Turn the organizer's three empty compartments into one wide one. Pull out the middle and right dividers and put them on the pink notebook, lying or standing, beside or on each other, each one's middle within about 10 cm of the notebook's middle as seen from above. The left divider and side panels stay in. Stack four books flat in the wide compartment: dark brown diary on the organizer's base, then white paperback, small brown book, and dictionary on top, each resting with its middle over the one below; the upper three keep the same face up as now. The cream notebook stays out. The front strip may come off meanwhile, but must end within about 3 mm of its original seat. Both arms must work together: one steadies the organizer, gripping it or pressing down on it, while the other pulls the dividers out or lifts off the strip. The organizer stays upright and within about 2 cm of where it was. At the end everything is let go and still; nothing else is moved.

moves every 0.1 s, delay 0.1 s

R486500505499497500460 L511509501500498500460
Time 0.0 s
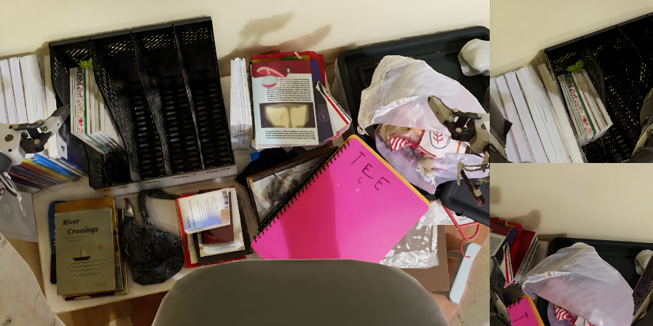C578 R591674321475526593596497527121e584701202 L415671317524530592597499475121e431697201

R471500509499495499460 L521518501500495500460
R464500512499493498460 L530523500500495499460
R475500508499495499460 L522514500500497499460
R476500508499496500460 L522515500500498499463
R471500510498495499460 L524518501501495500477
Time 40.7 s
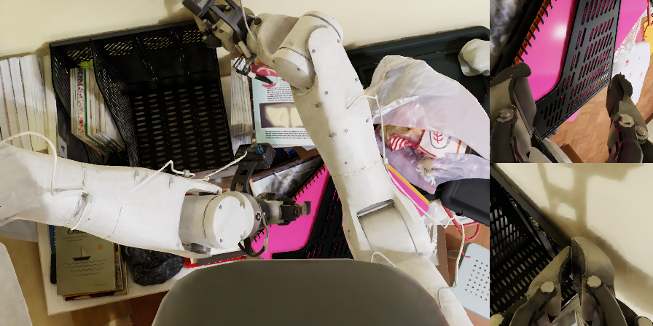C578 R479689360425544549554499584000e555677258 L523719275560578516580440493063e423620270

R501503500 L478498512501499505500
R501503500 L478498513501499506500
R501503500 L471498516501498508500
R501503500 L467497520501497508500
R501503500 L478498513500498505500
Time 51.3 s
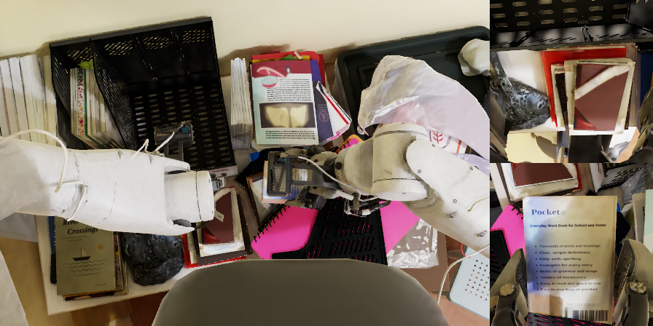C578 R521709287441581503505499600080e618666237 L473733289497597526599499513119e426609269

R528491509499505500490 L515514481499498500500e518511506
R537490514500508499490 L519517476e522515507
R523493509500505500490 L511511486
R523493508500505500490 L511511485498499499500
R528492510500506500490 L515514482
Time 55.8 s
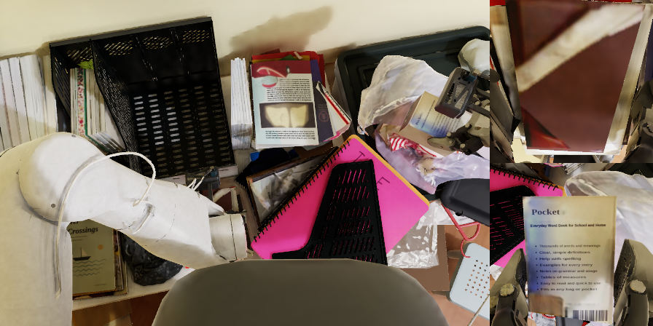C578 R586691310448581528547500588080e635641216 L485756273497597522599500517106e442629273

L500501501500500500482
L500501501500500500482
L500495501
L500489501
L495470503
L490455506
L493469507
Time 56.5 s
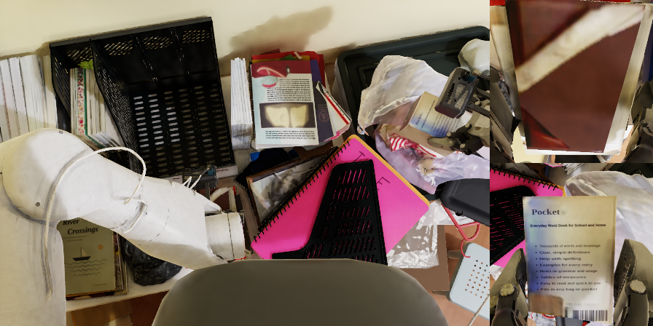C578 R586691310448581528547500588080e635641216 L483748272496598521599500517106e440625273

L499488504
L501498500
L501499501
L501499501
L501499501
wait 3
L511495502500507500490
L522491503498515500490
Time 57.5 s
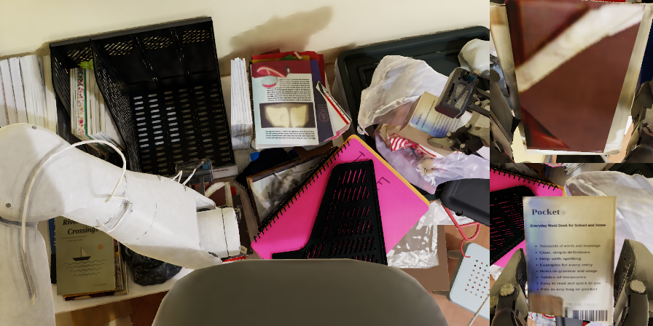C578 R586691310448581528547500588080e635641216 L482743274497598521599500515106e438618272

L530488505498518500490
L528488506499518501490
L528488505498518501490e530480496
L527488505498517501490e531479494
L527488507499518501490
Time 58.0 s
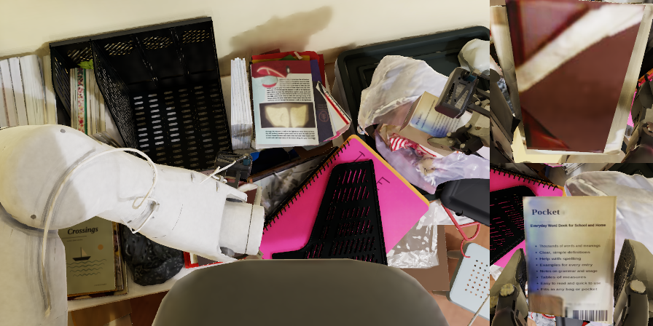C578 R586691310448581528547500588080e635641216 L494738274502599517599501487106e447612271

L527489506499518501490
L530489505499517501490
L531490504500517501490
L533492503500518501490
L533494501500518501490e517504497
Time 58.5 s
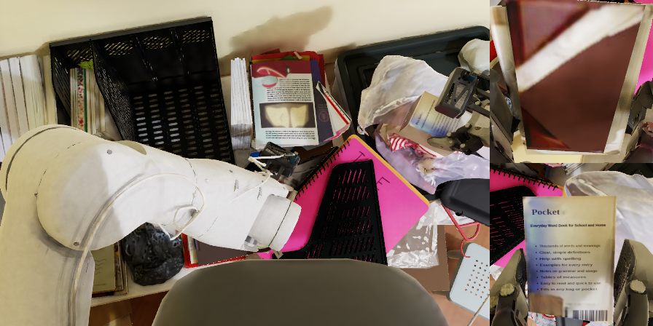C578 R586691310448581528547500588080e635641216 L510733276505599513588502453107e461605267

L535496501502517501490e516510498
L537499497502516501490
L538503494502516501490
L538504495503515501490e522517495
L528503497503510501490e510519500
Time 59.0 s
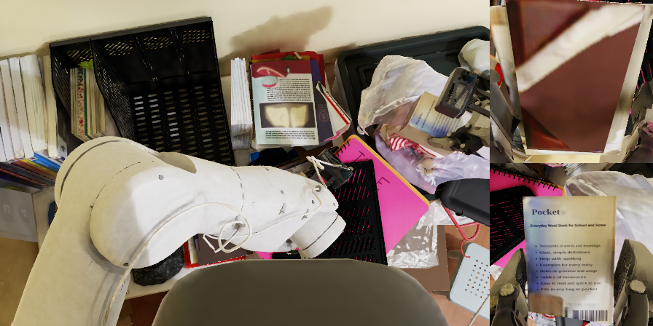C578 R586691310448581528547500588080e635641216 L527731275506599515570507429107e472608264

L529506492503509500490
L532509492504511500490
L532509491504511500490e508532501
L526510493503508500490e499538505
L522511491501506500490
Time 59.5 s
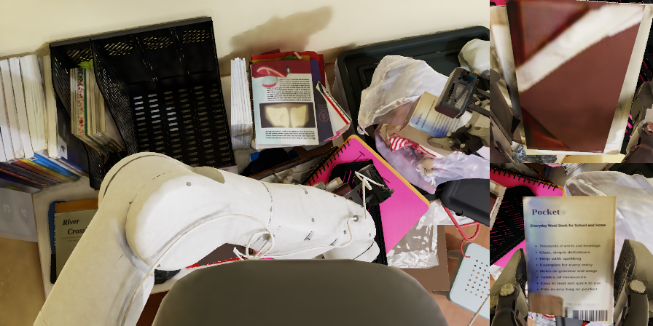C578 R586691310448581528547500588080e635641216 L542734274508597522554514417107e478619264

L518510493500504500490
L515508494500504500490
L509509496
L504510496
L501509498
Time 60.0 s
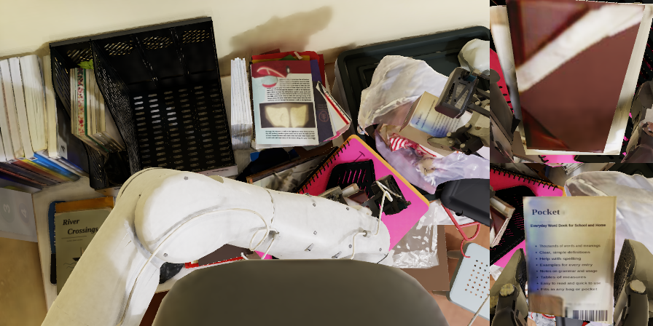C578 R586691310448581528547500588080e635641216 L549738272510597524548516414107e478632264

L500509499e496516500
L500509500e495517500
L501509498
L501506498500500500490
L500504499
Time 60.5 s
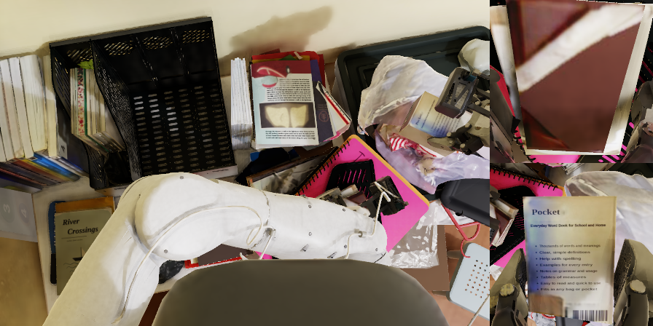C578 R586691310448581528547500588080e635641216 L549742272510597523549516414107e477638264

L501502498e497506500
Le497506500
L500501498
hold
hold
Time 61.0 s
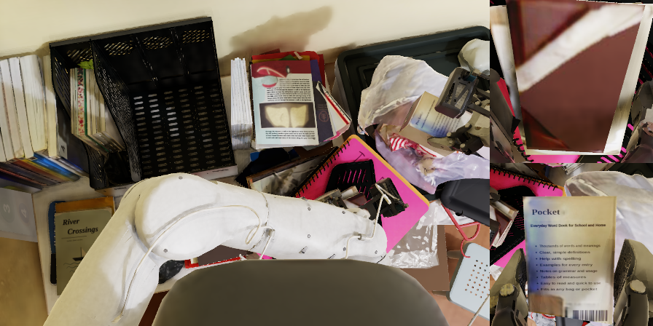C578 R586691310448581528547500588080e635641216 L549743272510597523548516414107e476640264

hold
hold
L500500499500500500514
L501500499500500500514
L500500499500500500512
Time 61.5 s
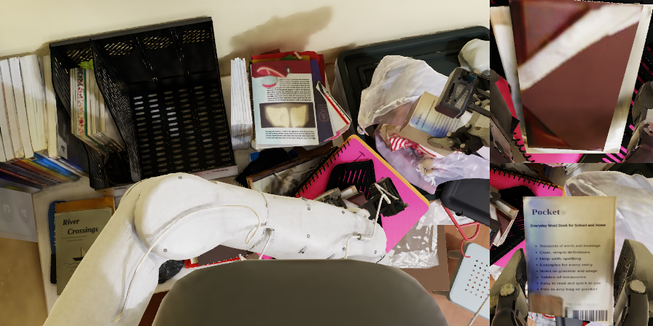C578 R586691310448581528547500588080e635641216 L549743272510597524548516414113e476640264

hold
hold
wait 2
L500479497499501500500
L501457494
L488464498498503498500
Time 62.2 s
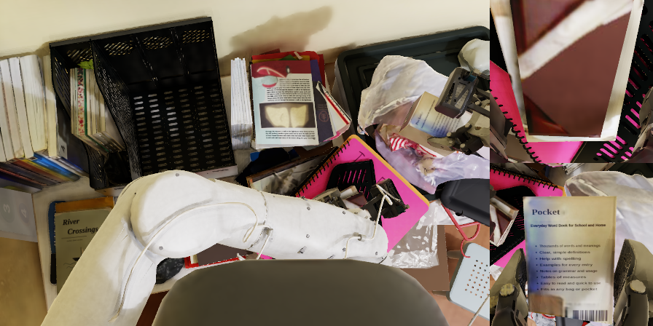C578 R586691310448581528547500588080e635641216 L549738271509597523548515413119e474637265

L473483500496505497500
L466494502496504498500
L467496500496505497500e459496511
L466498499495506497500e457497509
L463499500494505498500
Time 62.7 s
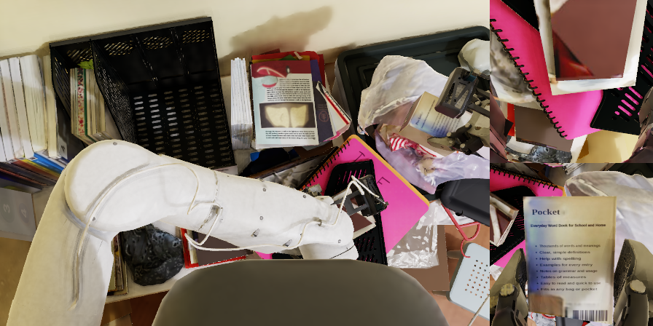C578 R586691310448581528547500588080e635641216 L535731271515598515541508409119e458630271

L476499500497503499500
L475499502497503498500
L469499499496505497500
L460500502495504498500
L474500500497503499500
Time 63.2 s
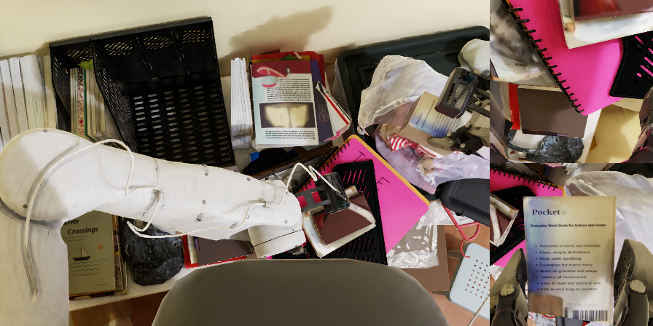C578 R586691310448581528547500588080e635641216 L522731270519598507535499406119e442628273

L475500502497503499500
L470499500496505498500
L463500503496504498500
L474500501497503498500
L479500501497502499500e485489495
